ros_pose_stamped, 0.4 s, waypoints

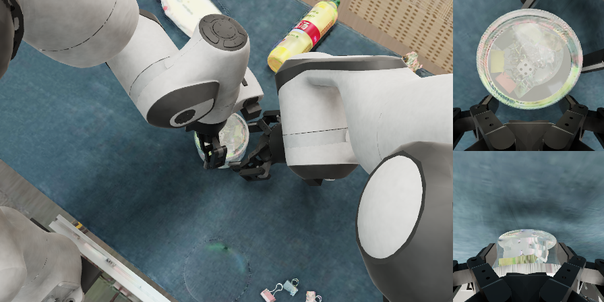R 403 93 30, -17 69 -71, -97 -24 0, 80. L 352 157 45, -13 9 -99, -49 -87 -1, 80. Camera 55 -116 902, 34 24 -91, 58 -82 0
right_pose: {position: {x: 0.4025, y: 0.0928, z: 0.0302}, orientation: {x: -0.728, y: 0.568, z: 0.300, w: 0.238}}
right_gripper: {position: 0.0797}
left_pose: {position: {x: 0.3518, y: 0.1574, z: 0.0448}, orientation: {x: -0.965, y: 0.250, z: 0.075, w: 0.026}}
left_gripper: {position: 0.0797}

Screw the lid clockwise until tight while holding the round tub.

right_pose: {position: {x: 0.3961, y: 0.1019, z: 0.0231}, orientation: {x: -0.732, y: 0.564, z: 0.305, w: 0.232}}
right_gripper: {position: 0.0798}
left_pose: {position: {x: 0.3653, y: 0.1560, z: 0.0418}, orientation: {x: -0.926, y: 0.371, z: 0.068, w: 0.028}}
left_gripper: {position: 0.0802}
